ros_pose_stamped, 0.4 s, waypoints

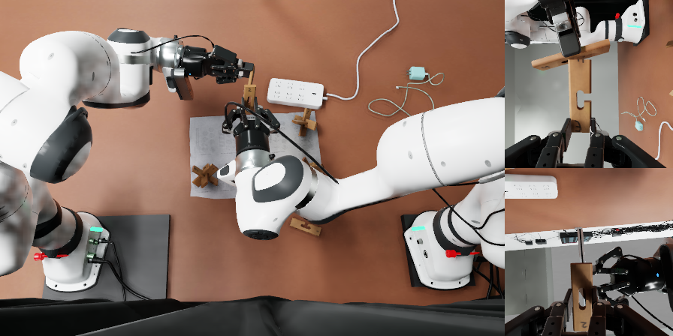R 276 24 322, 97 5 -25, -3 100 7, 27. L 375 25 313, -18 -98 0, 1 0 -100, 27. Camera -165 29 1102, 33 -1 -94, -1 -100 1
right_pose: {position: {x: 0.2762, y: 0.0244, z: 0.3221}, orientation: {x: 0.008, y: 0.790, z: 0.037, w: 0.611}}
right_gripper: {position: 0.0272}
left_pose: {position: {x: 0.3750, y: 0.0254, z: 0.3128}, orientation: {x: -0.067, y: -0.703, z: 0.705, w: 0.059}}
left_gripper: {position: 0.0270}

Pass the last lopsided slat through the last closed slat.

right_pose: {position: {x: 0.2794, y: 0.0307, z: 0.3202}, orientation: {x: 0.003, y: 0.788, z: 0.040, w: 0.615}}
right_gripper: {position: 0.0005}
left_pose: {position: {x: 0.3767, y: 0.0262, z: 0.3122}, orientation: {x: -0.066, y: -0.705, z: 0.704, w: 0.057}}
left_gripper: {position: 0.0003}
